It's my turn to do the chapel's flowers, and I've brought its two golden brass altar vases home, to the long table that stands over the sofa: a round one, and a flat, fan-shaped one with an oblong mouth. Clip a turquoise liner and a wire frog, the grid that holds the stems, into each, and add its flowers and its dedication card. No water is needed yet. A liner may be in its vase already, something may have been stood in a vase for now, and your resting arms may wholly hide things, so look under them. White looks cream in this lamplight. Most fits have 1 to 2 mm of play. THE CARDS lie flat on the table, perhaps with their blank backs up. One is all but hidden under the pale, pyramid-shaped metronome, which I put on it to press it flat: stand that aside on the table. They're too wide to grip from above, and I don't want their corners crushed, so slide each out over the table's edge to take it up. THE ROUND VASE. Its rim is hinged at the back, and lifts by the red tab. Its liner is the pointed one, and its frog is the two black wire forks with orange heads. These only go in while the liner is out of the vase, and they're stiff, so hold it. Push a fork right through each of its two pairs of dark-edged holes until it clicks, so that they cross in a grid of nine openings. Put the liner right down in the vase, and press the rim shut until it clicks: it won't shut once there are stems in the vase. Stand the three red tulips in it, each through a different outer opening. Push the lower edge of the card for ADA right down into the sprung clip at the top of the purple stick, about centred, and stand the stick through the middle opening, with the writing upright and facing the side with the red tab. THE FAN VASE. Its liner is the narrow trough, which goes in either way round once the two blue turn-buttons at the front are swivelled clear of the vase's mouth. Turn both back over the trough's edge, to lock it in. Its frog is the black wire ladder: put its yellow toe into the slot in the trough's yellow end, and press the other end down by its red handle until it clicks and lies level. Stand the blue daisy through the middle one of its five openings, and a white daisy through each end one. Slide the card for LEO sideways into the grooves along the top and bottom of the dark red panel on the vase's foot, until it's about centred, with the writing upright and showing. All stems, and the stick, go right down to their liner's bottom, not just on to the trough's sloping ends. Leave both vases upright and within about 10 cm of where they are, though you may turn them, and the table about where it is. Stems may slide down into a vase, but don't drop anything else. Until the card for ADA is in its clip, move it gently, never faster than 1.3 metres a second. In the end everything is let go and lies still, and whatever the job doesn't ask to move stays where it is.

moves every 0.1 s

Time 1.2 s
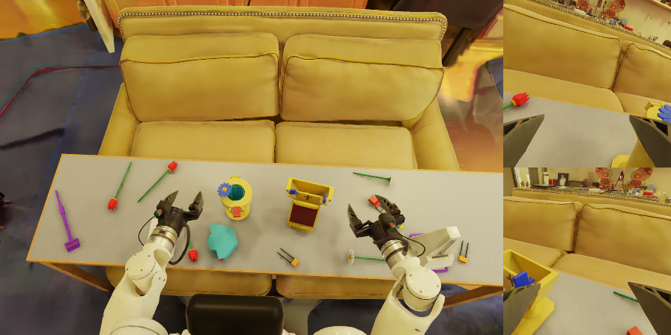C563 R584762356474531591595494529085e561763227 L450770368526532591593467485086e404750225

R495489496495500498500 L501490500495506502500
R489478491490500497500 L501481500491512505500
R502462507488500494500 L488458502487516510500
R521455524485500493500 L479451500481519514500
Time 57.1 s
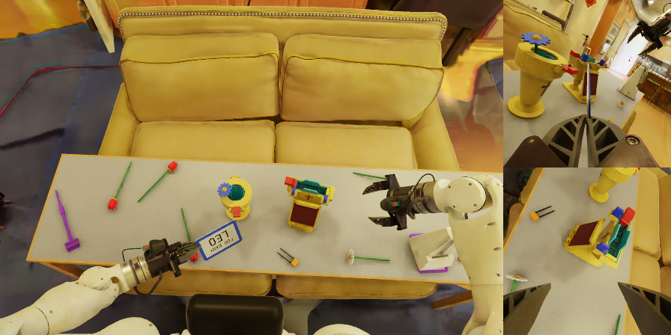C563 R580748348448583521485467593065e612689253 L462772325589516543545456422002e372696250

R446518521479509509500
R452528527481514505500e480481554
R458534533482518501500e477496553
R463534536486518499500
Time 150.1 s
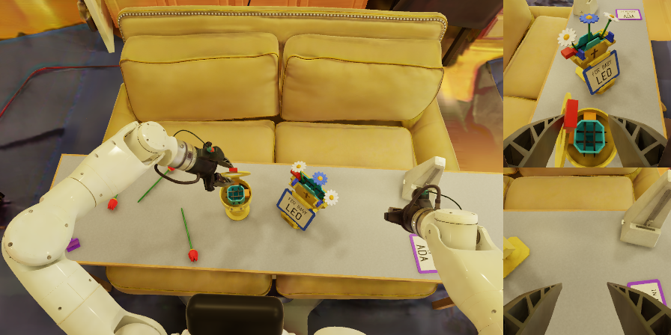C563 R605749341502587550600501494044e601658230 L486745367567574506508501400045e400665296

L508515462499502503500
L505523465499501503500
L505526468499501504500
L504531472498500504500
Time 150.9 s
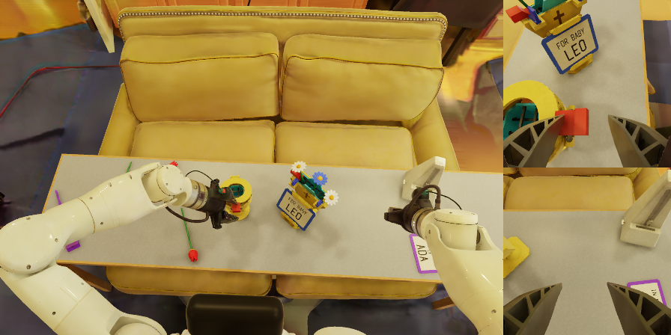C563 R605749341502587550600501494044e601658230 L488767348559581505508500400045e394669294

L501514495
L501509499
L500509498
L500509498500500501500
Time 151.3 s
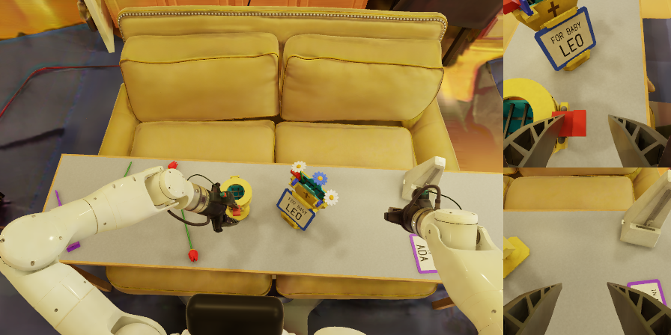C563 R605749341502587550600501494044e601658230 L488771348559581505507500400045e395670295

L500509498
L501507497
L501504498
L501502499
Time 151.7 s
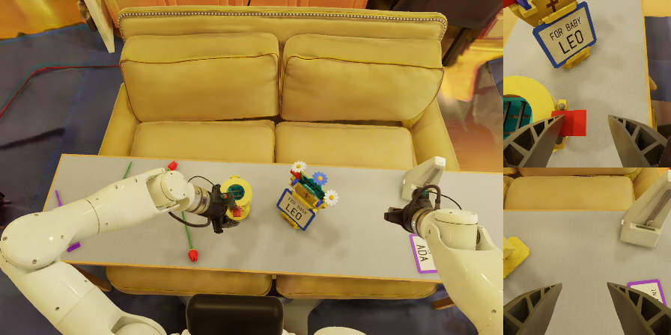C563 R605749341502587550600501494044e601658230 L488772347558581505508500400044e395671295

hold
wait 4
L494492499
L488483498
L478483497510508508500
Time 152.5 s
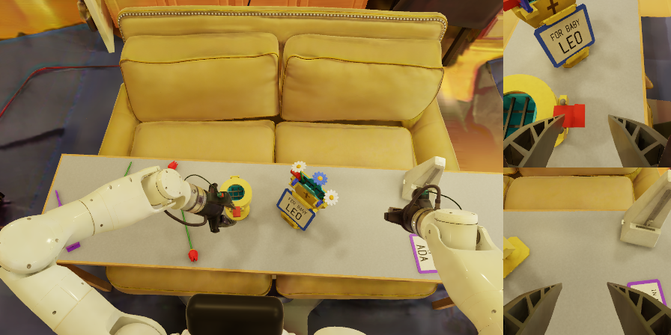C563 R605749341502587550600501494044e601658230 L484769347556583505505503400044e393669292

L472489493519516515500
L471499486520521518486
L470509483520522520486
L470519480518523521492e494495485
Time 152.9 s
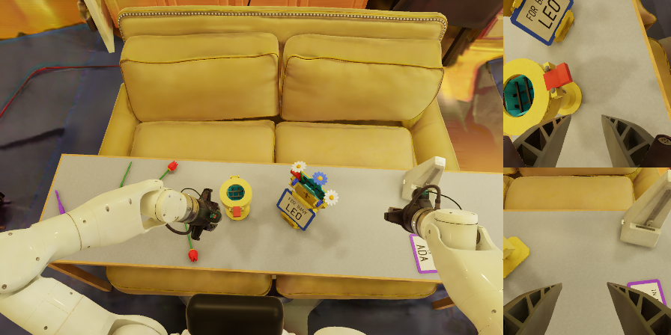C563 R605749341502587550600501494044e601658230 L471771344536591519470530410031e391663285

L470525478516523522500e497497491
L471531478513523522500
L471535479512524524500
L471539482510524525500
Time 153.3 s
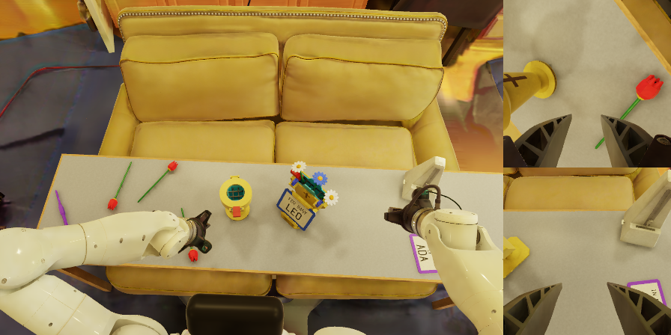C563 R605749341502587550600501494044e601658230 L458783338513594532431532435031e396660288

L473542481507524526500
L477540487505522525500
L481537490503520524500
L487528496502515518500
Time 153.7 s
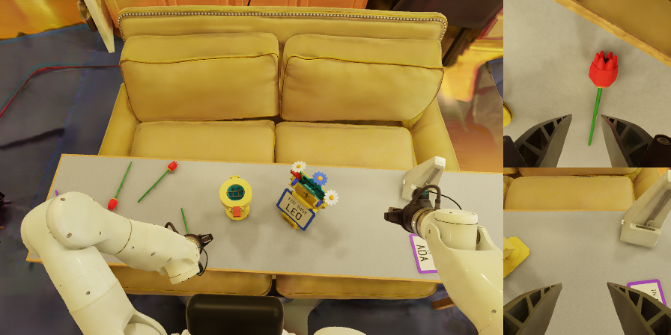C563 R605749341502587550600501494044e601658230 L449797335493591540409511460031e414659303

L491520499501511513500
L495509502501505507500
L499503500
hold
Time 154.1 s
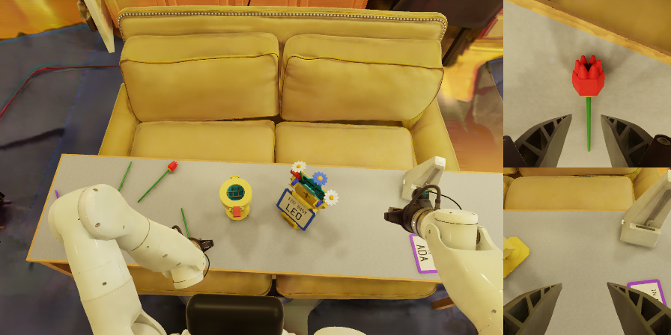C563 R605749341502587550600501494044e601658230 L447802335486590542405500469031e423663309

hold
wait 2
L499507504
L497514507
L496517509
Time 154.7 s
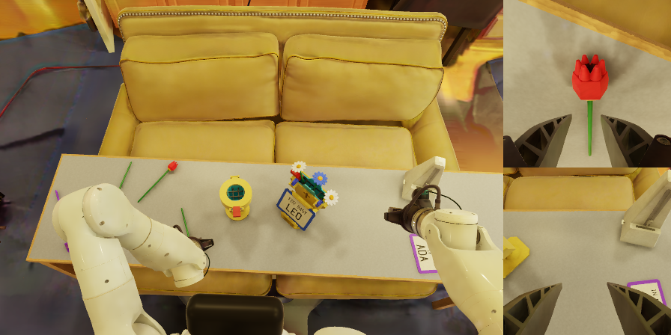C563 R605749341502587550600501494044e601658230 L446805337486590542405500469031e424666311

L496518509
L497514506
L498510504
L499505502499500500470
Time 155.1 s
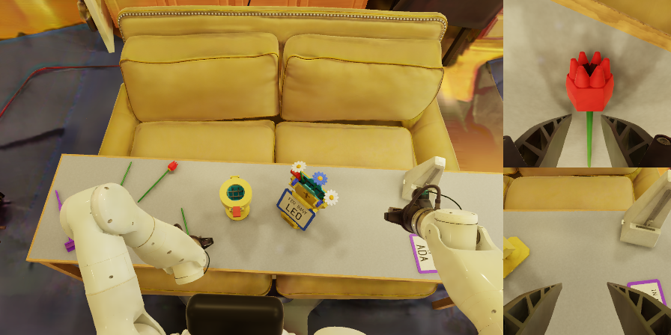C563 R605749341502587550600501494044e601658230 L446810339486590542405500469031e424670313

L500502500499500500470
L500500500500500500484
hold
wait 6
L500490500
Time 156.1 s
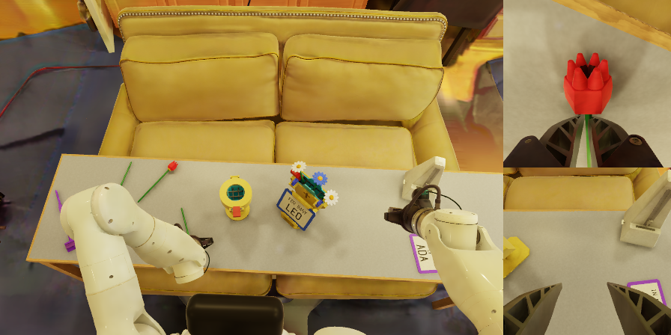C563 R605749341502587550600501494044e601658230 L446810339486590542405500469005e423669312

L500480500
L504463506495491490496
L510451512490482480496
L517439528491478477496
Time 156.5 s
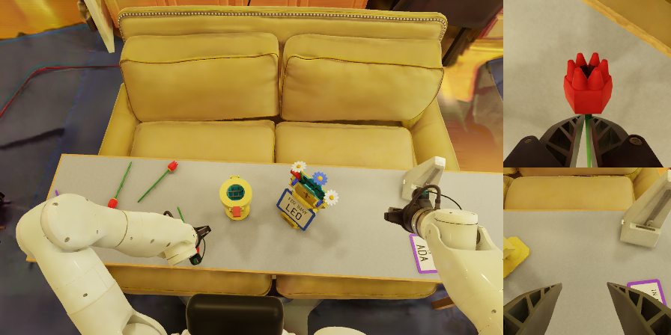C563 R605749341502587550600501494044e601658230 L448795340496596528413511452005e411658300

L520436533490478477496
L523436538491479477496
L523437540492479478496
L524439540491479479496
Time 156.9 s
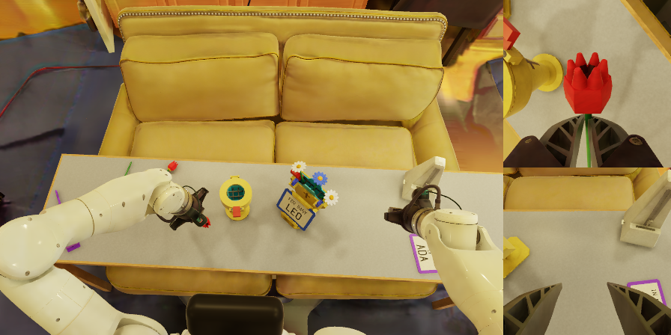C563 R605749341502587550600501494044e601658230 L457774349518597514434522428005e400655289

L524441541491480479496e492511502
L526445543490479477496e495515509
L529447542489477476496
L528454542489476476496
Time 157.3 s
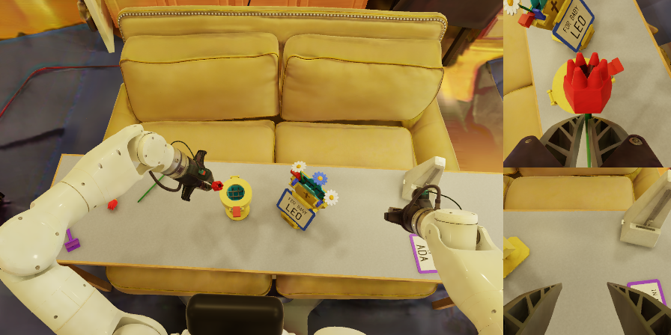C563 R605749341502587550600501494044e601658230 L470751364545589506469522408005e399660292

L527460539488476475496
L524471533487476475496
L523478528488477476496
L518488519488478477496e484526500
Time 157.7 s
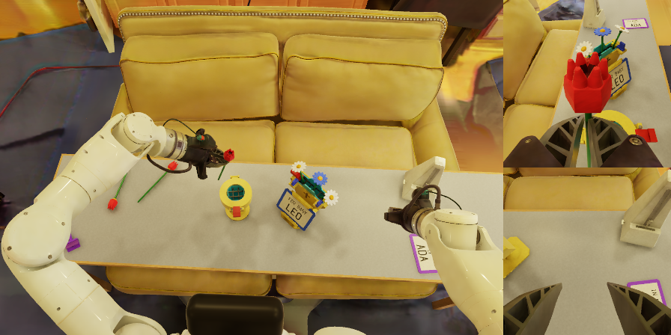C563 R605749341502587550600501494044e601658230 L483737378573567512513504401005e398667297

L514494512488479479496e480528494
L511498503491485483496
L509500497494490488496
L504501497497495494496
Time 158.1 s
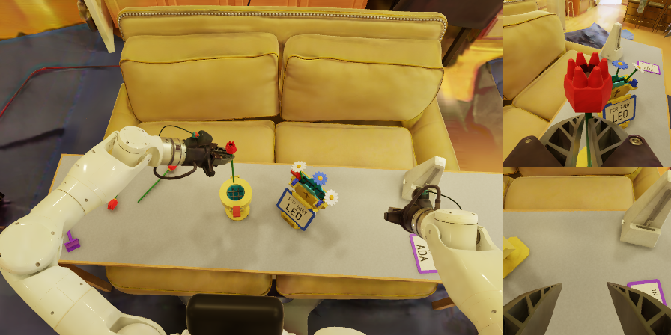C563 R605749341502587550600501494044e601658230 L487736380582553521532487406005e392675294

L502500498
hold
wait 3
L500508499501501499496
L500517498501502499496
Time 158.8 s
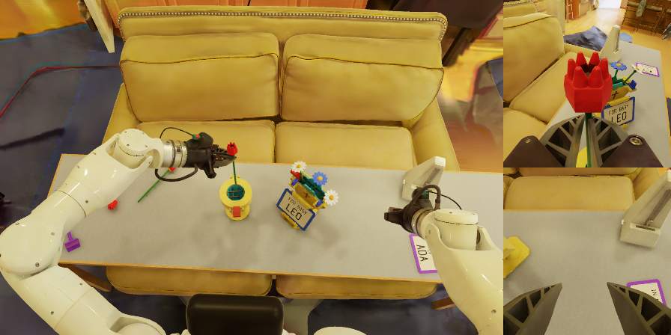C563 R605749341502587550600501494044e601658230 L487738379583551521531488406005e392676294

L499522497
L499520497
L500518497
L500518496
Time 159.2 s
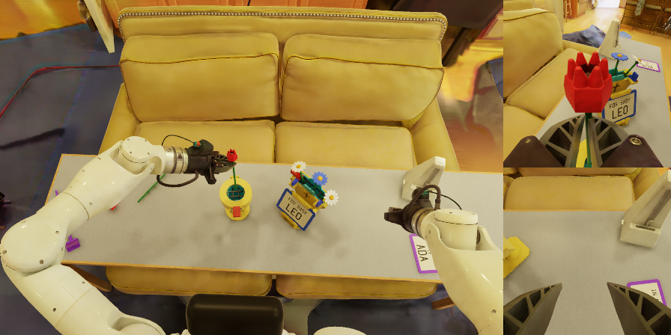C563 R605749341502587550600501494044e601658230 L487745378583551520531488406005e392679296

L500520496
L500521496501500501496
L500522495
L501521495e497513500
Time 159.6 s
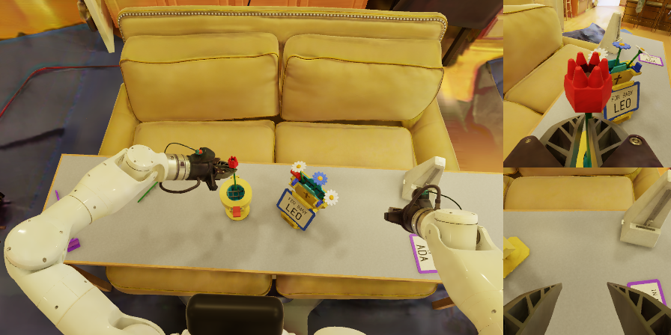C563 R605749341502587550600501494044e601658230 L487753377583552521531489405005e392682296

L500523495e497515501
L501523496
L501523497501500500496
L500524497
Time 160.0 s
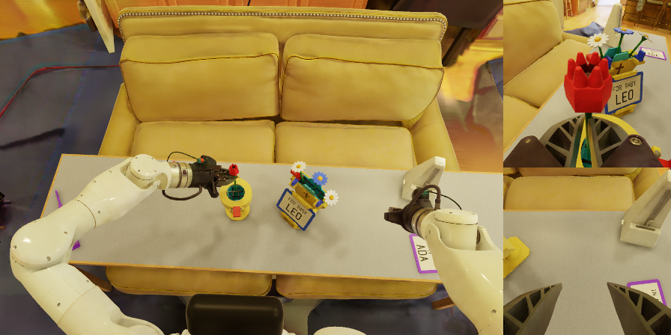C563 R605749341502587550600501494044e601658230 L487762376583552521531490405005e391686297

L500515498
L499506499
hold
hold
hold
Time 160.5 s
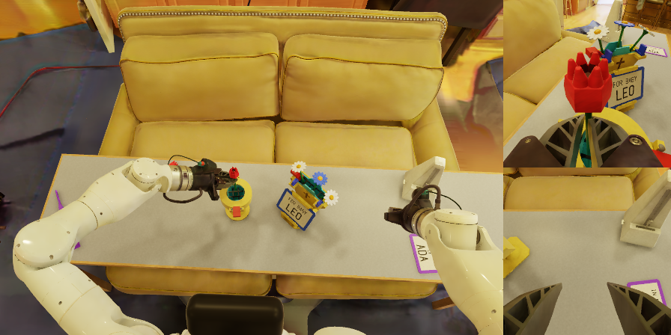C563 R605749341502587550600501494044e601658230 L487765375583552521531489405005e392687298

L500500500500500500514
L500500500500500500513
L500500500500500500509
hold
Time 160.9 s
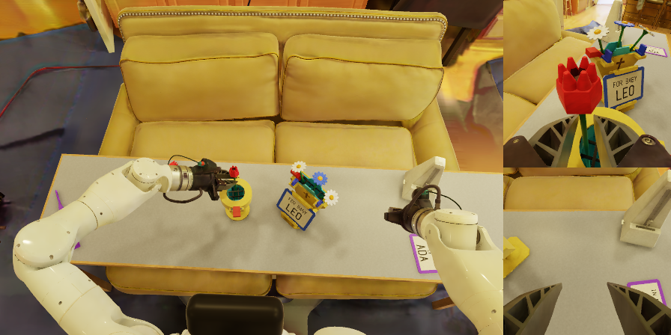C563 R605749341502587550600501494044e601658230 L487765375583552521531489405017e391687297

hold
hold
L493496498
L486491496
L471492493497493491500
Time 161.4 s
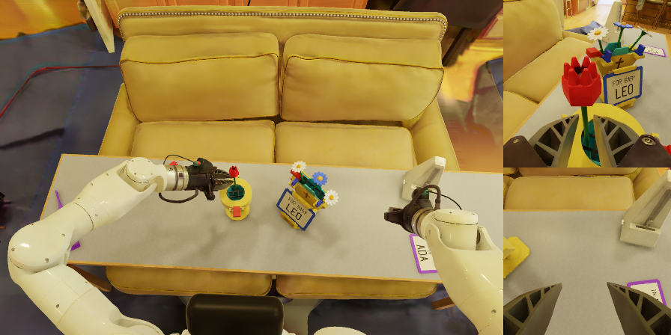C563 R605749341502587550600501494044e601658230 L484764375583552521531490405017e390687296

L462496490493486483500
L452510490489478480513
L451514491488474479513
L443521489488471483507e479521448
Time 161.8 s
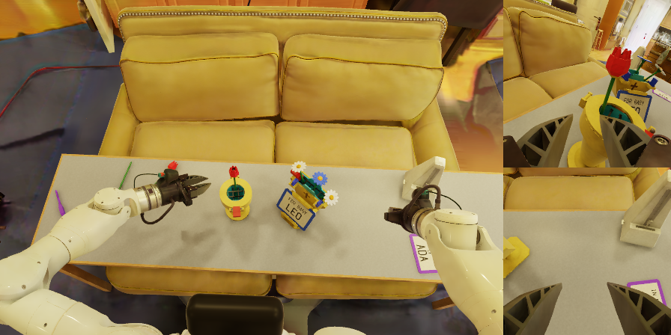C563 R605749341502587550600501494044e601658230 L462765373584531545555463425029e378695278

L439523489489470487500e483516446
L438520489491471491500
L439520487491473494500
L439521485491474497500
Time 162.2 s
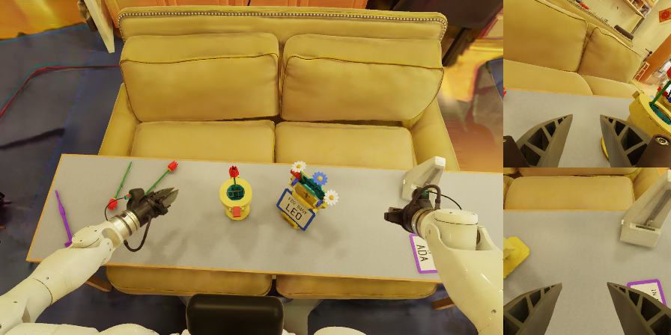C563 R605749341502587550600501494044e601658230 L435774370561531573575448459029e373698257

L440521483492476500500
L440519481493477502500
L439519480493478504500
L440518479493479506500
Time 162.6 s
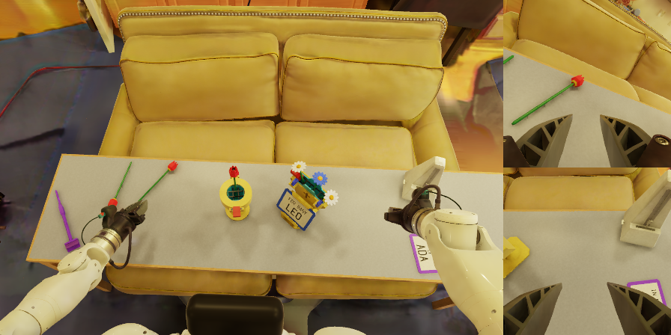C563 R605749341502587550600501494044e601658230 L407783364531542585586450493029e372697242

L440517479493480507500e503489480
L440514478494482508500e503488487
L438514477493483510500
L437515477493484512500
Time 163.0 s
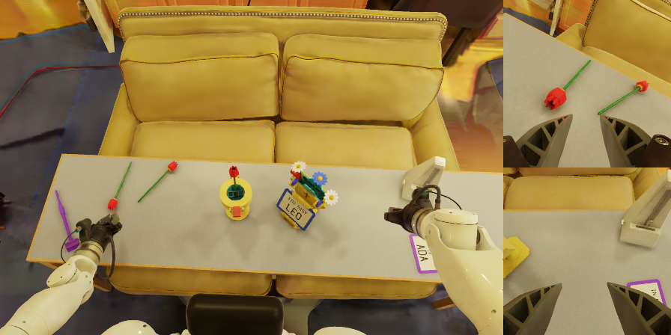C563 R605749341502587550600501494044e601658230 L381789356501552585591463521029e373694236

L438514478494485513500
L436516478493486514500
L436519478492488515500
L443523482492491514500e496499520
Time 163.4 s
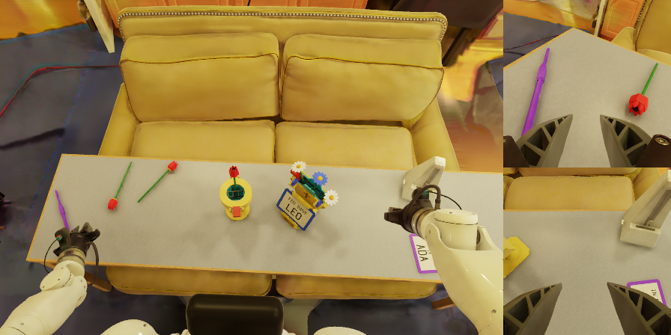C563 R605749341502587550600501494044e601658230 L357795350477557579590483539029e373693236

L448527484492493512500e495502526
L461524488493496509500
L471519491494497506500
L486511494497499503500
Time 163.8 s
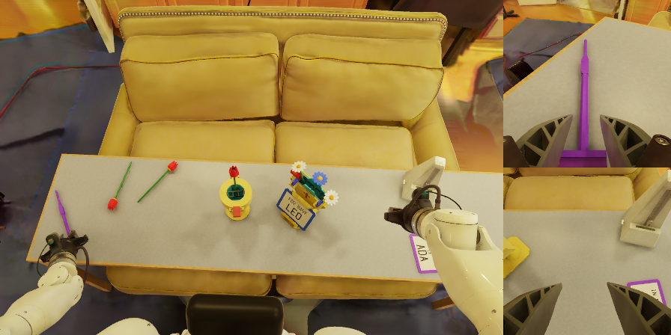C563 R605749341502587550600501494044e601658230 L341804346464559572589499546029e372695245

L495503497
hold
hold
hold
L497505506
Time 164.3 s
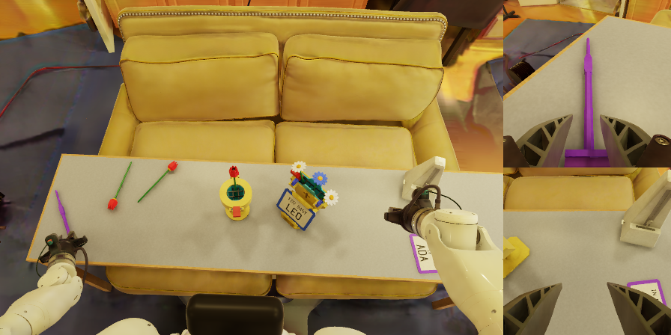C563 R605749341502587550600501494044e601658230 L339805345463560571589500546029e372695246

L493510512
L492512515
L490511513
L492509510
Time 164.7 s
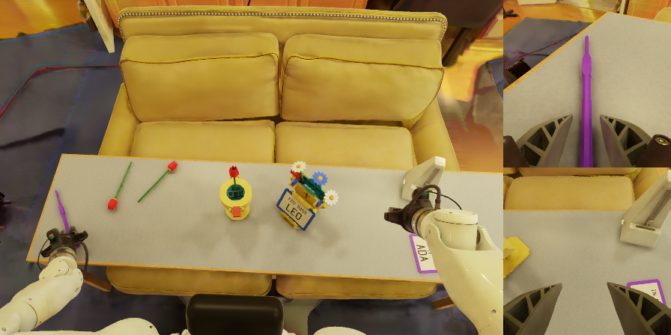C563 R605749341502587550600501494044e601658230 L337810351463560571589500546029e372698253

L494506507
L497504502499499500471
L499502500500500500471
L501501500500500500485
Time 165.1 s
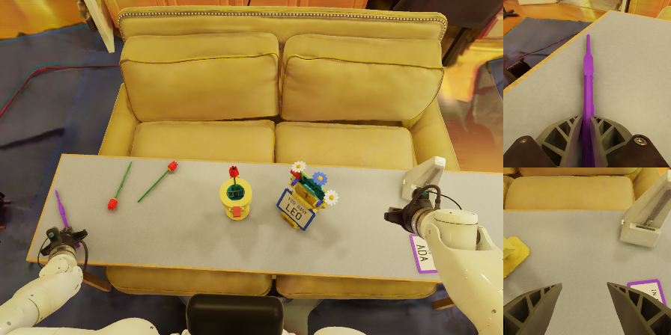C563 R605749341502587550600501494044e601658230 L336811352463560571589500546010e372699256

L500500500500500500491
L501500501500500500491
L501500501500500500491
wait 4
L501490501
L501479501
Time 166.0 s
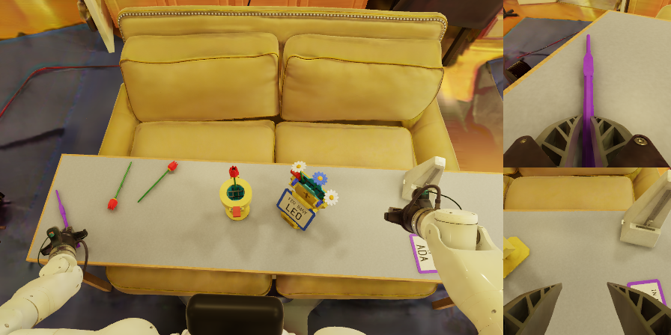C563 R605749341502587550600501494044e601658230 L336809352463560571589501546010e372698253

L503467505494510507491
L509462509486521515491
L520455513485525518491
L532452514486526518491
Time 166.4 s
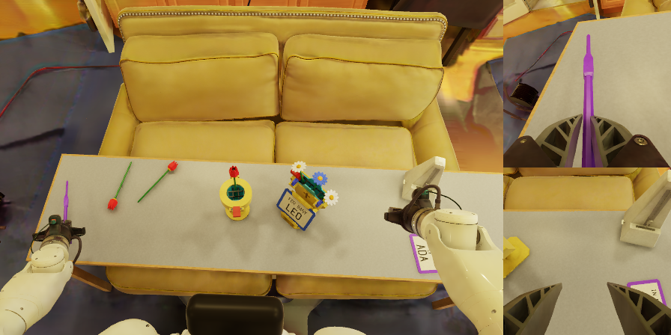C563 R605749341502587550600501494044e601658230 L340797354468566568595525520010e372694243

L545451514487527516491
L552450514488528516491
L556452513490527516491
L558456511491526515491e502486496
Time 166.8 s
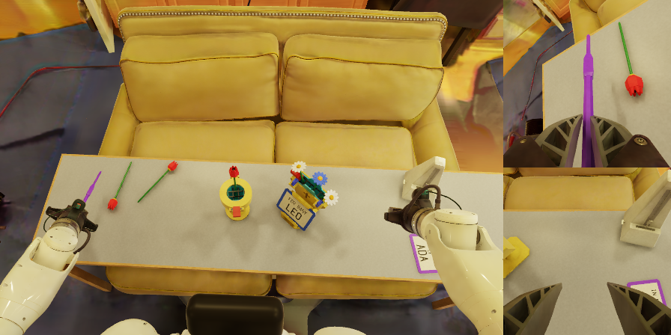C563 R605749341502587550600501494044e601658230 L363776358479572566582550471010e373690236

L561459509491525513491e501486502
L561460508491524513491
L562462508493524513491
L564464508494524512491
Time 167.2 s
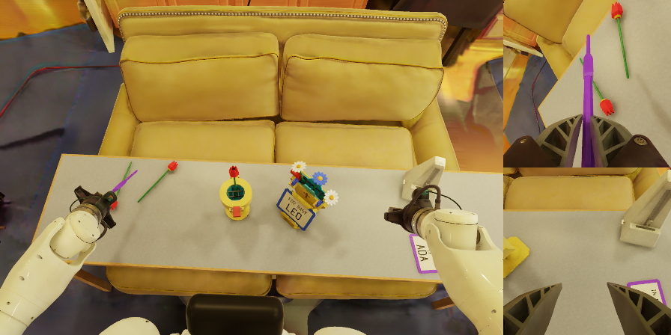C563 R605749341502587550600501494044e601658230 L388761359487577563555558440010e373688239

L565467507494524512491
L565468508494525512491
L566470507495525512491
L565470507497524512491
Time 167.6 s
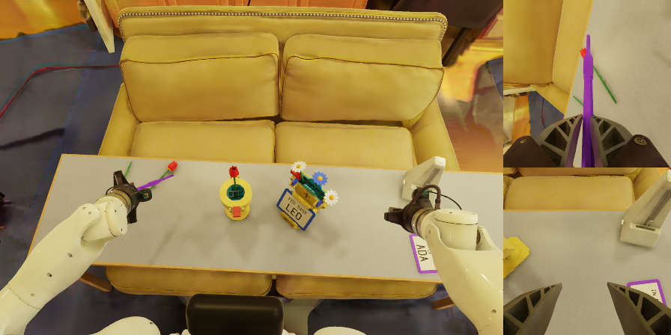C563 R605749341502587550600501494044e601658230 L415749361494580560517560422010e373692254

L566472506498523514491
L567473507499523516491
L569475507499524516491e521509573
L567478506498525517491e525471564
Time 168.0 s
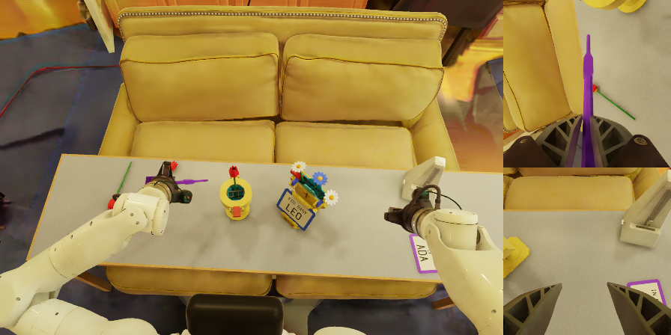C563 R605749341502587550600501494044e601658230 L443739362497580560476558422010e380698280

L565480507497526520491
L563481508498528523491e541440553
L558484509498528524491
L552487511498528524491
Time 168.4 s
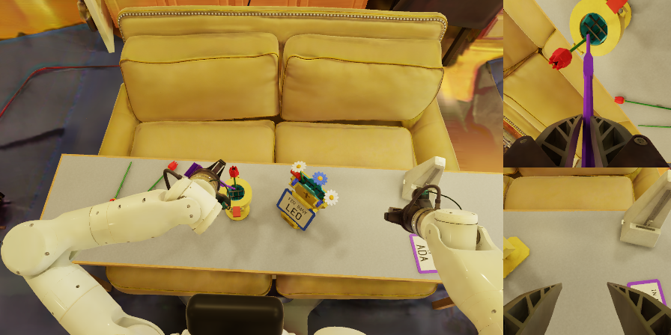C563 R605749341502587550600501494044e601658230 L471732364496580560430540441010e396679300

L545490511498529523491
L537491512498529522491
L525494512497526520491e526474507
L516496512498524519491e519473500
